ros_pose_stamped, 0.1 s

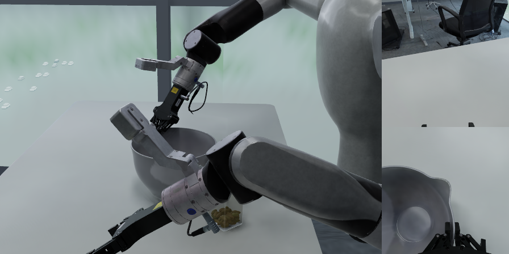R 465 -216 130, 47 35 -81, 60 -80 0, 6. L 464 348 148, 79 -20 -59, -24 -97 0, 69. Camera 288 1036 568, 7 -95 -32, -100 -7 0
right_pose: {position: {x: 0.4653, y: -0.2157, z: 0.1303}, orientation: {x: -0.902, y: -0.303, z: -0.292, w: 0.097}}
right_gripper: {position: 0.0061}
left_pose: {position: {x: 0.4644, y: 0.3484, z: 0.1478}, orientation: {x: 0.884, y: -0.108, z: 0.452, w: 0.056}}
left_gripper: {position: 0.0694}

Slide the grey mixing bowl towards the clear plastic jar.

right_pose: {position: {x: 0.4661, y: -0.2026, z: 0.1282}, orientation: {x: -0.902, y: -0.305, z: -0.288, w: 0.098}}
right_gripper: {position: 0.0000}
